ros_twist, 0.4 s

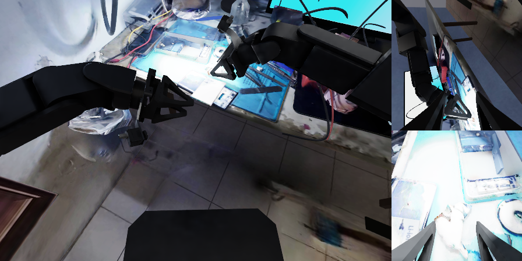R 646 -49 18, 33 66 -68, 89 -45 -1, 52. L 454 44 73, -1 -92 -40, 5 40 -92, 40. Base. Camera 219 23 374, 51 -1 -86, -2 -100 0

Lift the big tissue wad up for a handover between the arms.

right_twist: {linear: {x: 0.007, y: 0.010, z: -0.001}, angular: {x: 0.01, y: -0.01, z: -0.03}}
right_gripper: {position: 0.054}
left_twist: {linear: {x: 0.000, y: 0.000, z: 0.000}, angular: {x: 0.00, y: 0.00, z: 0.00}}
left_gripper: {position: 0.040}
cmd_vel: {linear: {x: 0.000, y: 0.000}, angular: {z: 0.000}}
